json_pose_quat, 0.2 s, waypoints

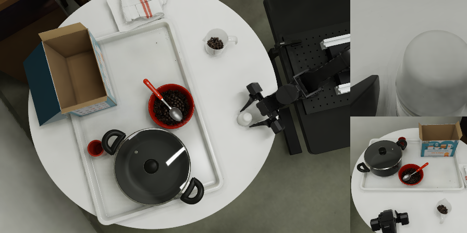R 385 111 41, 79 23 -57, 28 -96 0, 57. Camera 663 213 1138, -3 -15 -99, -97 23 -1
{"arm": {"position": [0.385, 0.111, 0.041], "rotation": [0.066, -0.879, -0.123, -0.457], "gripper": 0.057}}

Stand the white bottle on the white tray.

{"arm": {"position": [0.387, 0.112, 0.039], "rotation": [0.066, -0.878, -0.123, -0.457], "gripper": 0.016}}
